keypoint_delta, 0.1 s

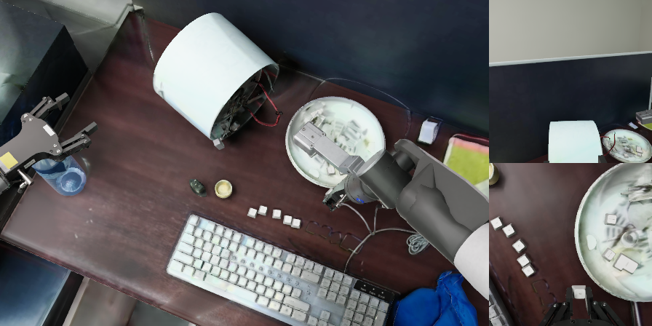R 177 1022 315, -14 97 19, 72 -3 69, 15. L -266 764 364, 71 12 70, 70 1 -71, 65. Camera 1089, 0 94 35, 100 0 0

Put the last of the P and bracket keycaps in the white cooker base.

R518498518509497524490498500 L500500500503500497497500503
